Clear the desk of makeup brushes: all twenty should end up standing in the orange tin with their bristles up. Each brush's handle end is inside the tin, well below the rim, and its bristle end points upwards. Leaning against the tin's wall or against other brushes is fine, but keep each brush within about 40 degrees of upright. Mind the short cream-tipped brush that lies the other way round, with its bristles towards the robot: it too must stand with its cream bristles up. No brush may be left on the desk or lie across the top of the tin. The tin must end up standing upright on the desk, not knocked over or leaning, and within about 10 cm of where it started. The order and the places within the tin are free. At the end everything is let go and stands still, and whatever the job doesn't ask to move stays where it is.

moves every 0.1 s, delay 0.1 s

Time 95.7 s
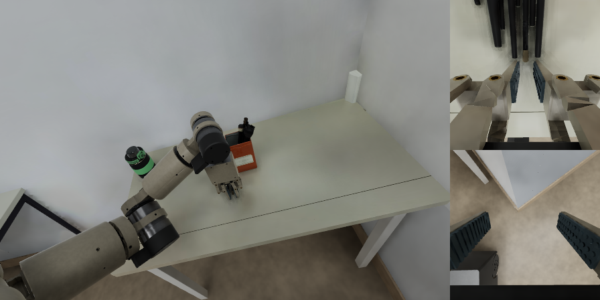C544 R619710229522591535587498451077e579629142 L468655346500600500599500511017e422604314 E532550

L499500509
L499500509
L499500505500500499482
L499500501500500500482
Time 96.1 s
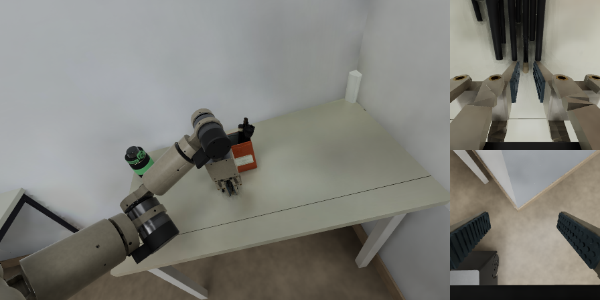C544 R619710229522591535587498451077e579629142 L468655350500600500599500511013e421602315 E532550

L500501499500500500492
hold
L499489498
L498477497
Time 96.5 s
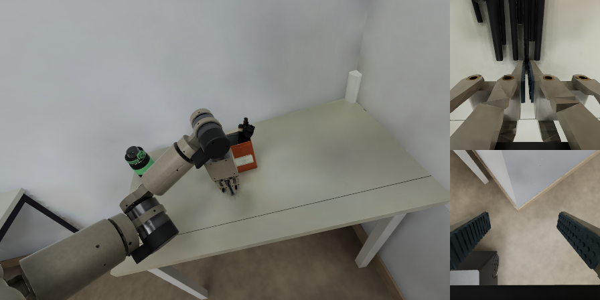C544 R619710229522591535587498451077e579629142 L467655350500600500599500511003e421602316 E532550

L497457496502501500497
L496441495503502500497
L498439498510508501497e505474516
L500442500516513502497e502474516
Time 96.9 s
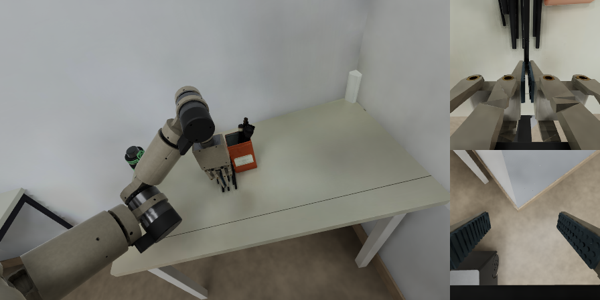C544 R619710229522591535587498451077e579629142 L465635347499600504600501507003e424596319 E532550

L499450503522516506497
L500456505526519508497
L501458504525521511497e503475510
L501459504525521513497e501469513
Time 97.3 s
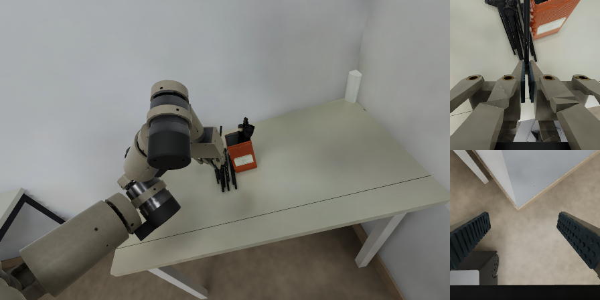C544 R619710229522591535587498451077e579629142 L465614348495592538598512482003e427587323 E532550

L500461508525524515497
L501464508523526518497
L501470508520528521497e492465514
L502474510519529524497
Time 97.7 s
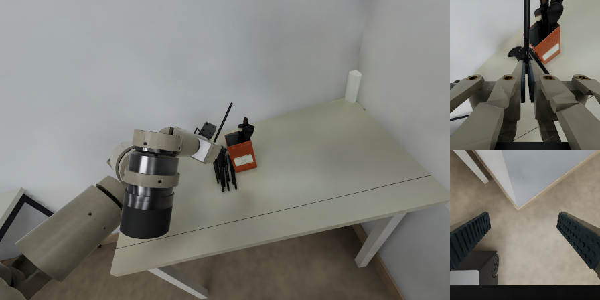C544 R619710229522591535587498451077e579629142 L466598351496572570578546458003e426574328 E532550

L501479512518530526497
L502484512516531528497
L502489513516530530497e481517504
L502492513516530531497e482565490
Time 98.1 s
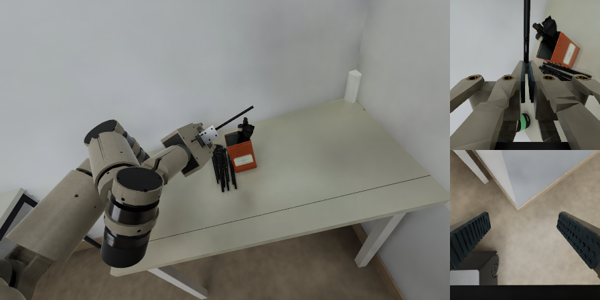C544 R619710229522591535587498451077e579629142 L467589356509551586528581449003e419566332 E532550

L501498511516529533497
L500497513520530536497e470578474
L500496515524530540497e462576467
L498495517529530543497e454571462
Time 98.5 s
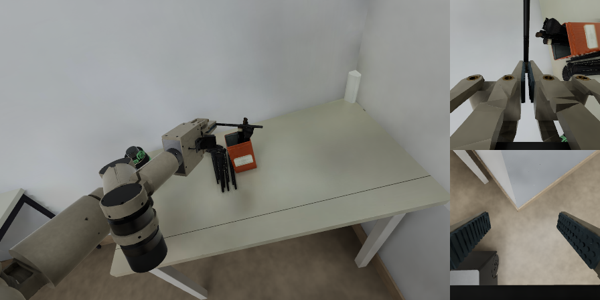C544 R619710229522591535587498451077e579629142 L470586360525538589477592467003e411589327 E532550

L497493518533529545497e443558464
L497493518535527546497e435541469
L498494516536523543497e428513486
L499496514533518537497e427485501
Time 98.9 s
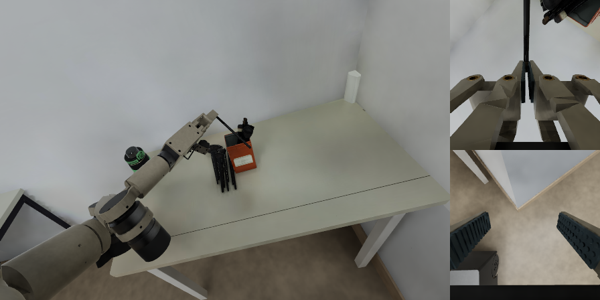C544 R619710229522591535587498451077e579629142 L471582367543518589428565522003e391606317 E532550

L503499518528512532497
L509498524526509530497
L510500523517505521497
L509501519509501512497
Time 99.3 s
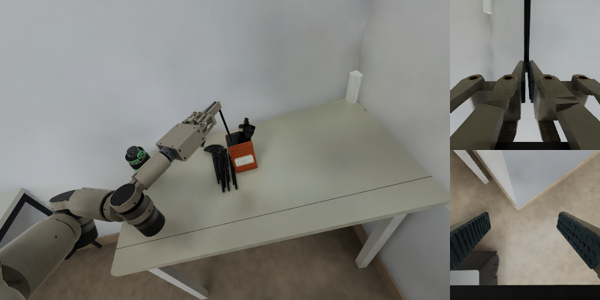C544 R619710229522591535587498451077e579629142 L474581375554504584416511554003e371598320 E532550

L505500510504500505497
L502500502
hold
hold
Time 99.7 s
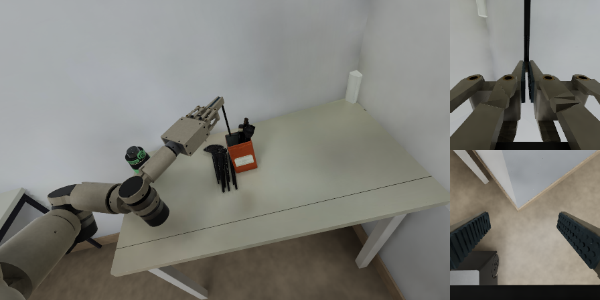C544 R619710229522591535587498451077e579629142 L476581378554503584416502554003e371596322 E532550

L500514500
L499527499
L499541499
L499548499
L499549500498500502497
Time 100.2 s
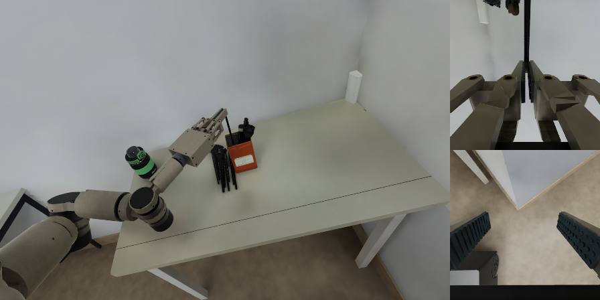C544 R619710229522591535587498451077e579629142 L476594378554503584416502554003e369599318 E532550

L500547500
L501536502497500501497
L501527504496500502497
L502521506496500502497e502496504
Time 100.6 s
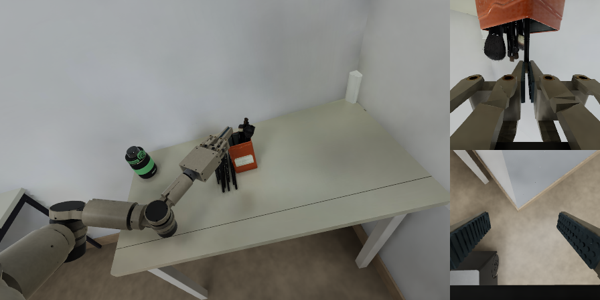C544 R619710229522591535587498451077e579629142 L476611379554507584416502554003e369602315 E532550

L502519506496500501497e502495506
L501509503498500501520
L500503501499500501520
L500501500500501500515
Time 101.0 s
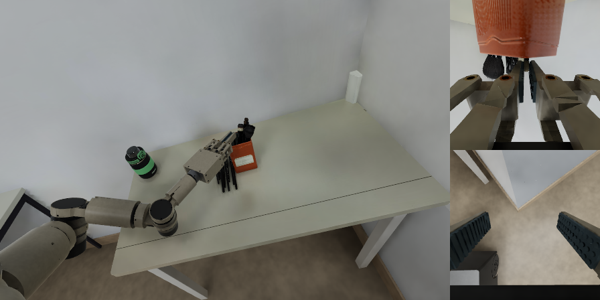C544 R619710229522591535587498451077e579629142 L477617381554512583416503554012e369601316 E532550

hold
hold
hold
hold
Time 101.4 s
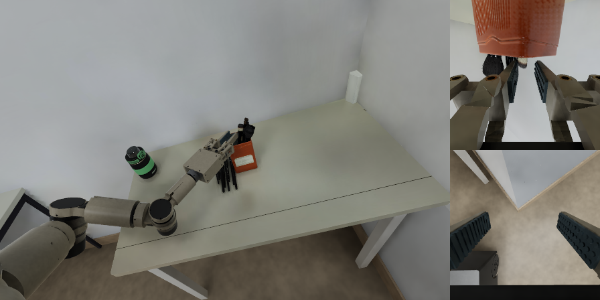C544 R619710229522591535587498451077e579629142 L477617381555511583416503555021e369601316 E532550

L494497490
L488492480
L482492473492497492531
L479494469485494485531
L487502478477490476521
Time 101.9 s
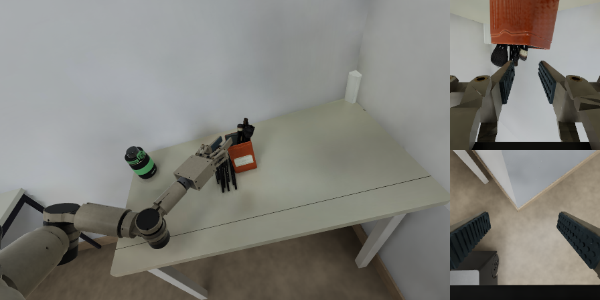C544 R619710229522591535587498451077e579629142 L470614371553514584415514551039e366603313 E532550

L495508489471486469505
L497509492471484467500
L497509493472483466500
L497510493473481466500
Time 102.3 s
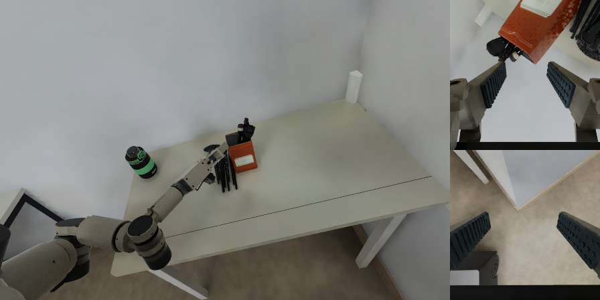C544 R619710229522591535587498451077e579629142 L467617367543527586427567515051e371612306 E532550

L497510493474479467500e529519486
L498509492475478467500e532517485
L498507493477477467500
L497509493478475467500
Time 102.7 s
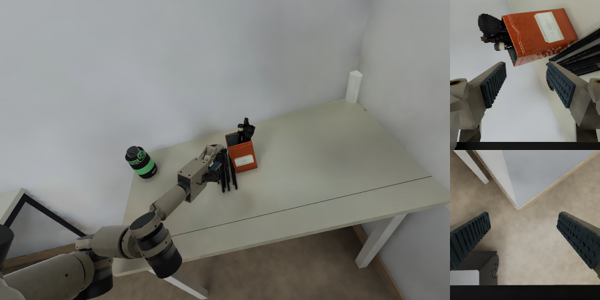C544 R619710229522591535587498451077e579629142 L465621364532542585474590465051e384620298 E532550

L497510493479473467500
L498510493480472468500
L497510493480470469500e539504484
L498512494481468470523e540499488
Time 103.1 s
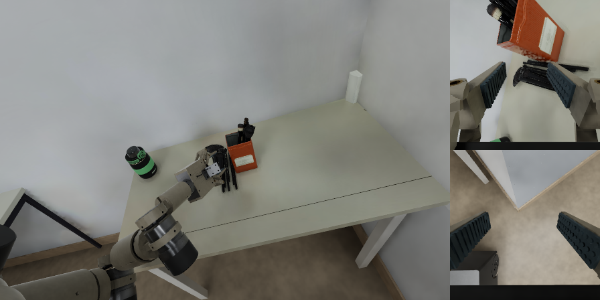C544 R619710229522591535587498451077e579629142 L463625361521556580537571441051e401625288 E532550

L499513496482467472524
L500516497482465475516
L501518499482463476500
L501518499484461478500e534484509
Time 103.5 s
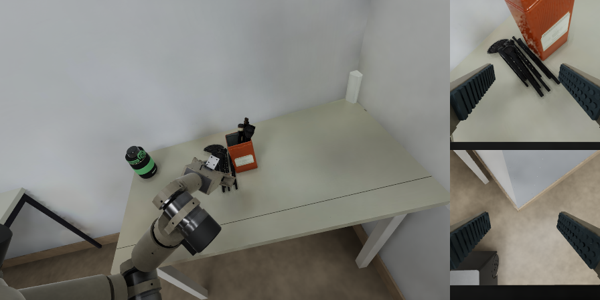C544 R619710229522591535587498451077e579629142 L462633359507572569587530461074e419623284 E532550

L501518499485460480500e527483516
L500512501490470487500
L501508501494480492500
L501503501497490496500
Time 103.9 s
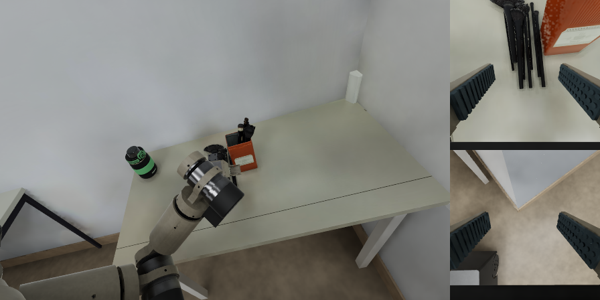C544 R619710229522591535587498451077e579629142 L462640359494584554600502507074e430617287 E532550

Le497499508
Le494500507
hold
hold
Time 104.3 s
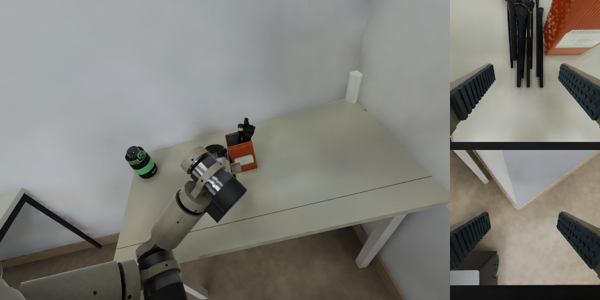C544 R619710229522591535587498451077e579629142 L462640358493585552599500512074e431616289 E532550

hold
hold
hold
L499505494492500499460
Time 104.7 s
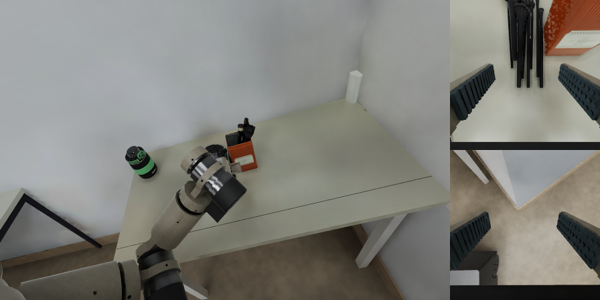C544 R619710229522591535587498451077e579629142 L462640359493585552599500512074e431615290 E532550

L497510489483501498460
L496515482471501496460
L495520476461500495472e501475543
L497518485473500496486e492485533
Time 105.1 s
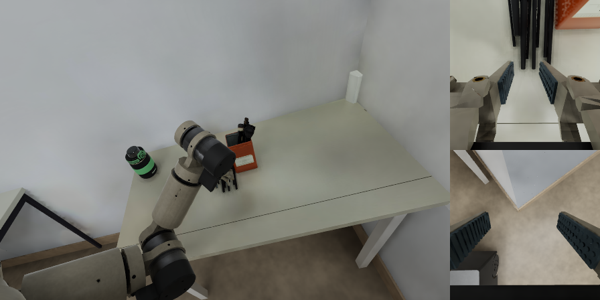C544 R619710229522591535587498451077e579629142 L461646351497598519599501511028e434611296 E532550

L496517494487500498495
L498511496494500499500
L500503500
L500500500
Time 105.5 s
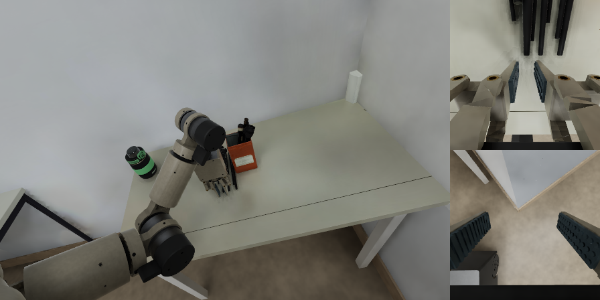C544 R619710229522591535587498451077e579629142 L460652348500600500599500511019e431608304 E532550

hold
hold
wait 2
L500505500
L500510500
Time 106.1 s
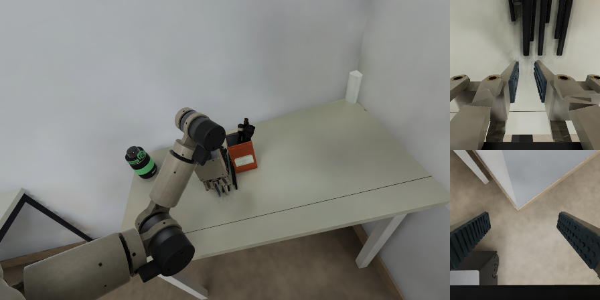C544 R619710229522591535587498451077e579629142 L460652348500600500599500511019e431608304 E532550

L499508502
L499506503
L499503506
L499501509e492497509
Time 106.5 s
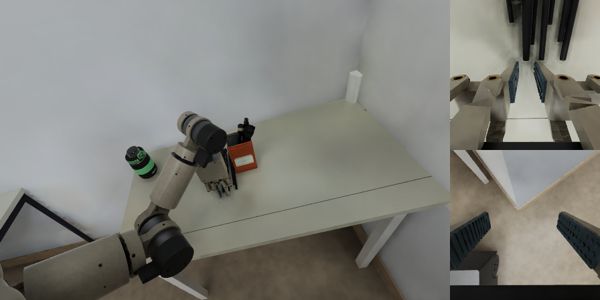C544 R619710229522591535587498451077e579629142 L460655349500600500599500511019e430609304 E532550

L499500509e492497510
L497500509
L499500505501500500480
L500500501501500500480
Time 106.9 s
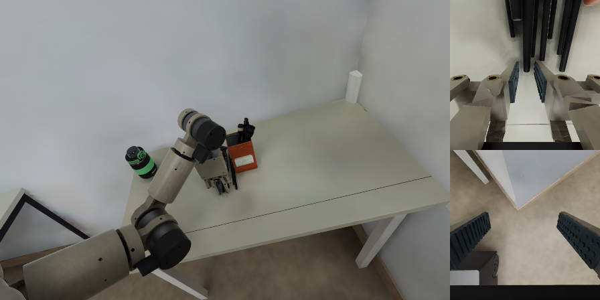C544 R619710229522591535587498451077e579629142 L459656353500600500599500511014e428607307 E532550

L500501500500500500490
L500501500500500500493
L501494491500500500493
L502488482500500500493
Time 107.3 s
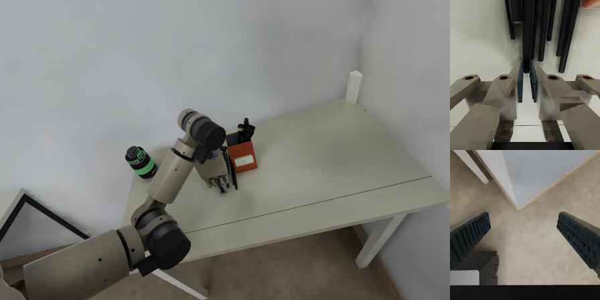C544 R619710230522591535587498451077e579629142 L459656353500600500599500511008e428608307 E532550

L505492464e500511485
L507499448e498518474
L506502444
L507501443
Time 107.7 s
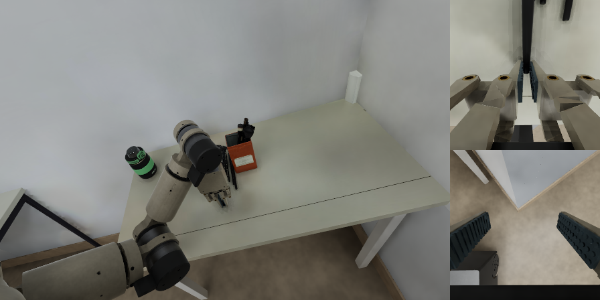C544 R619710230522591535587498451077e579629142 L461652335500600501599500511008e429613298 E532550

L506502451
L505503460e496509481
L503506476e490507495
L500509490
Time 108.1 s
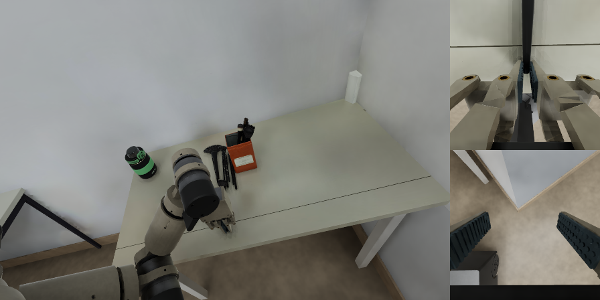C544 R619710230522591535587498451077e579629142 L463653316501600500599499511008e429618286 E532550

L500505496500500501525
L500501499500500501525
L499495510500500500519e494496518
L497491520e492492529
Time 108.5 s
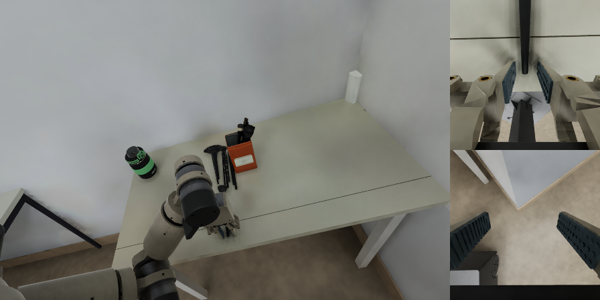C544 R619710230522591535587498451077e579629142 L463655315500600500599500510029e427618287 E532550

L494494542
L493498558
L494498548
L496498532e488487526
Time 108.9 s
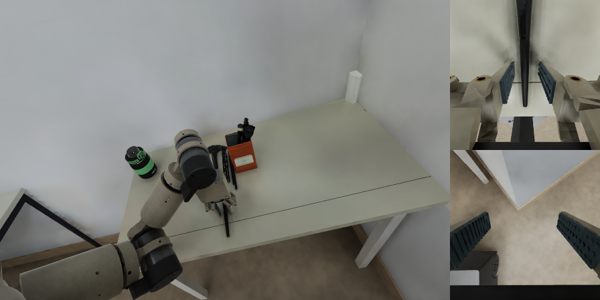C544 R619710230522591535587498451077e579629142 L462653333500600500599500510030e423614301 E532550

L498499515e491493516
L498499505
hold
hold
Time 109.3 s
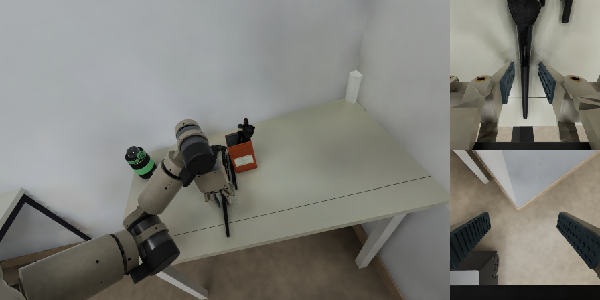C544 R619710230522591535587498451077e579629142 L461653339500600500599500510030e421610307 E532550

L498502511
L496503522
L495504520
L497504515
L498505508
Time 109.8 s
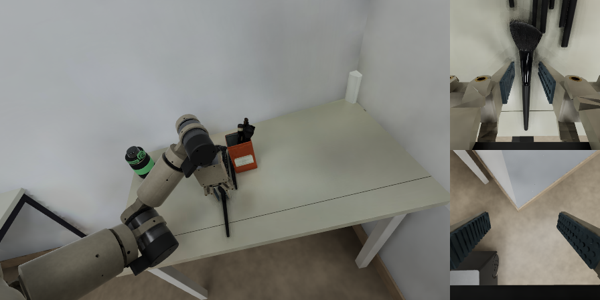C544 R619710230522591535587498451077e579629142 L460654346500600500599500511030e419609310 E532550

L499505502
L500504500500500500469e495499503
L500501500500500500469e495498504
L499500500500499500481
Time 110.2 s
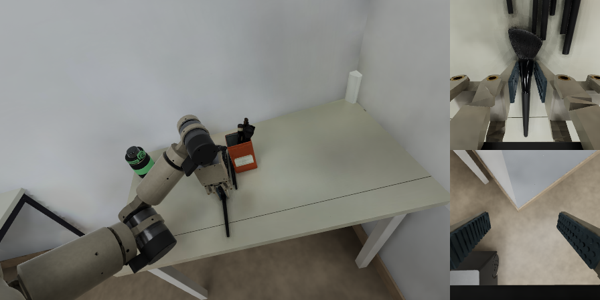C544 R619710229522591535587498451077e579629142 L460656347500600500599500510016e418608312 E532550

L499500500500499500488
L500488499500500500488
L500476498500500500488
L502457502506502500490
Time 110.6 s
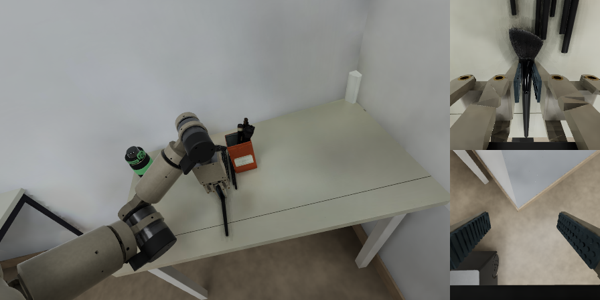C544 R619710230522591535587498451077e579629142 L459652347500600500599500511013e418607313 E532550

L502442506512503500490
L503440509518504500490e504478517
L503442511521505500490e500476518
L501443514522506500490
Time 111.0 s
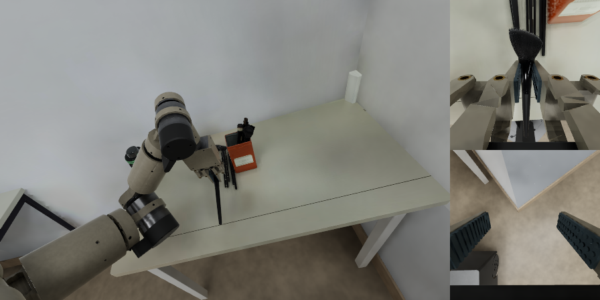C544 R619710229522591535587498451077e579629142 L460629349500598521600499506013e422599318 E532550

L503443514523506500490
L506446516525507498490
L508449519526509495490e485478519
L510456523528511493490e469484521
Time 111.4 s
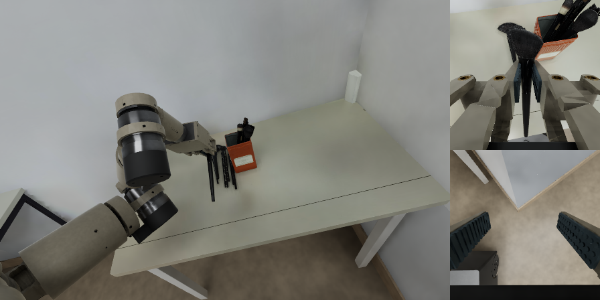C544 R619710229522591535587498451077e579629142 L462605356506584554600496494013e421591323 E532550

L512461527530512492490
L514471529530514491490
L515478531530516490490
L515484531530516490490
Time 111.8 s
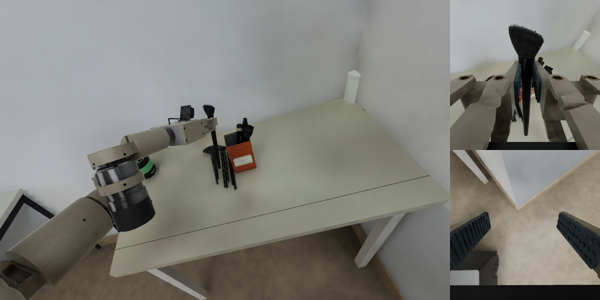C544 R619710229522591535587498451077e579629142 L469588368532548582595489470013e402590328 E532550

L515488532529516490490
L509494524521512493490
L502500517514507496490e467511481
L501500509507503498490e487509489
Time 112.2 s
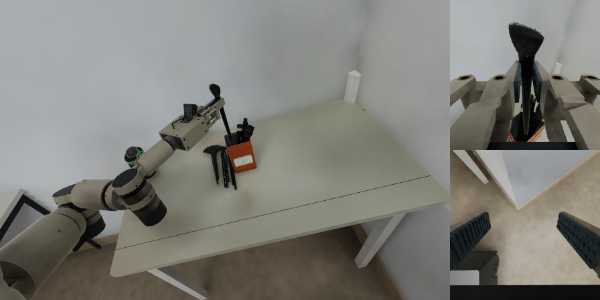C544 R619710230522591535587498451077e579629142 L476582380554510584584493447013e374596323 E532550

L499504502
hold
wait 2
L499512499
L499525498
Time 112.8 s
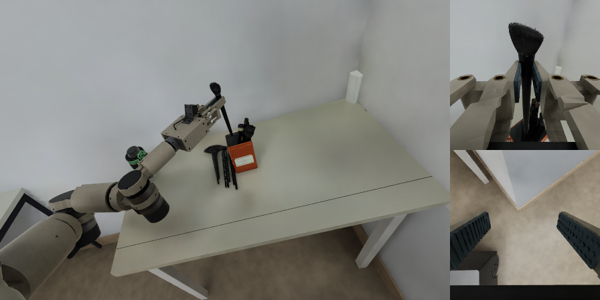C544 R619710229522591535587498451077e579629142 L476583381555507583584494446013e371598319 E532550

L498539497
L498547497
L498548498
L498545499498500500490
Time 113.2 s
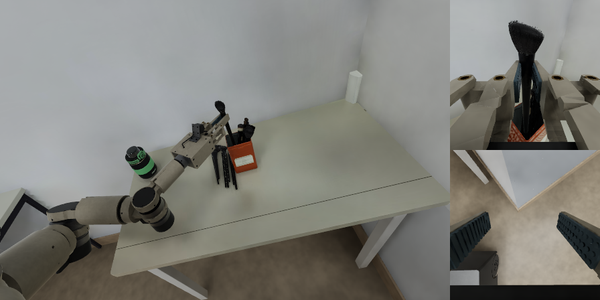C544 R619710229522591535587498451077e579629142 L475600380555506583584494446013e368603314 E532550

L498535502496500500490
L498526504496500500490
L499521506496500499490
L499518506495500499490
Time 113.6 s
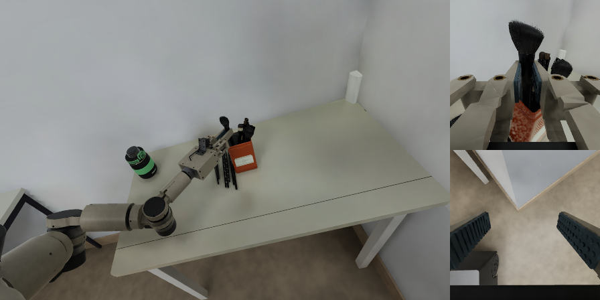C544 R619710229522591535587498451077e579629142 L474614381555510583584490446013e366605311 E532550

L499510503497500500520
L499503501500500500520
L500500500500500500516
hold
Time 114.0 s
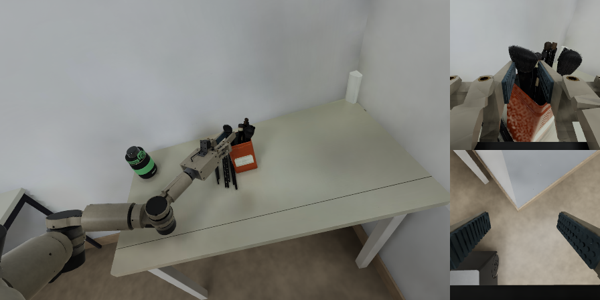C544 R619710229522591535587498451077e579629142 L474617382555513583583489446029e366606311 E532550

hold
hold
hold
L494497492
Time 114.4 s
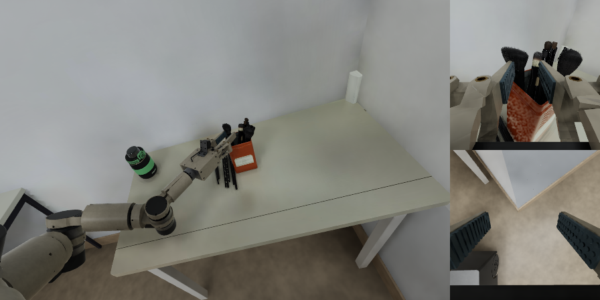C544 R619710229522591535587498451077e579629142 L474617382555513583583488446030e366606310 E532550

L489493484
L482497473494496502540
L477502464488492504540
L486516471480487507533
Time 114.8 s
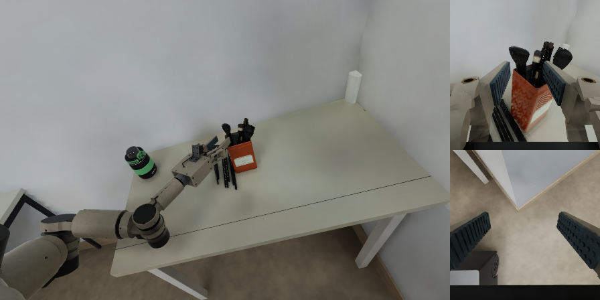C544 R619710229522591535587498451077e579629142 L467616374550519584586487451051e366607308 E532550

L495529483473482509515
L501529485471481509505
L501529486472481509500
L501528486472481509500
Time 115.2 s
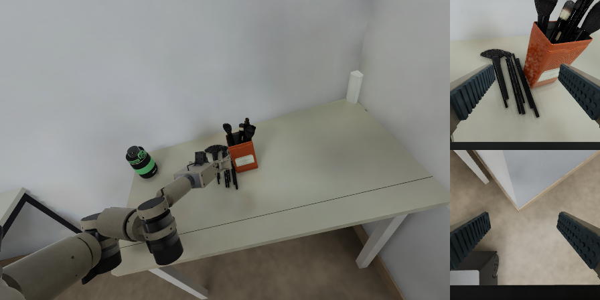C545 R619709229522591535587498451077e579628141 L461628364520558579598488484074e389611308 E532550

L499528486472481509500
L500519490480486506500
L501512494488491504500
L500506497494496502500
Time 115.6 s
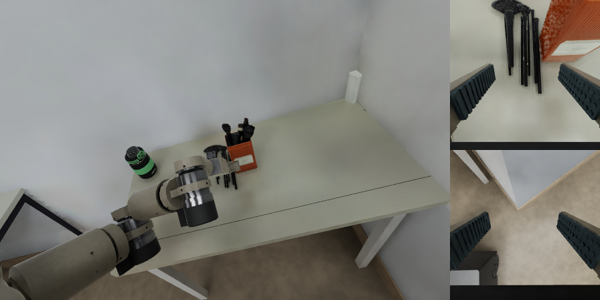C544 R619710229522591535587498451077e579629142 L462639361496583555599498510074e412608313 E532550

hold
hold
hold
L500505496491501499460
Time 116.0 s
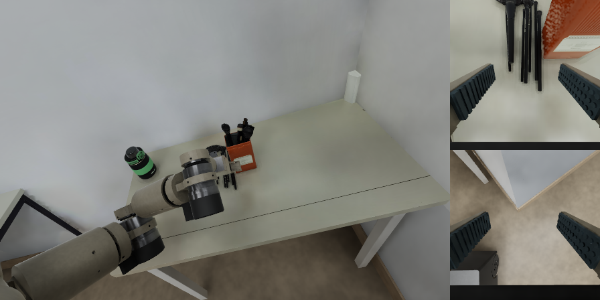C544 R619710229522591535587498451077e579629142 L462640360494585553599500513074e414607313 E532550

L500509493483501498460
L500515489471501497460
L499521485460501495476
L500519490473500496490
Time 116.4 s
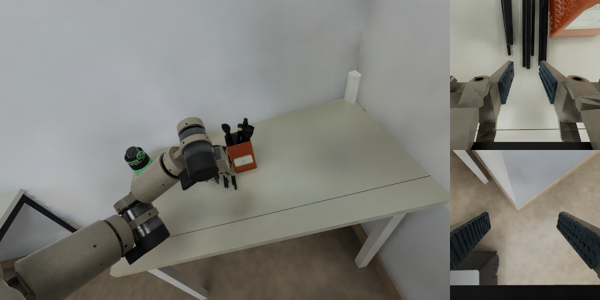C544 R619710229522591535587498451077e579629142 L462646356497598519599501510029e416604317 E532550

L500518496487500498500
L499511498494501499500
hold
hold
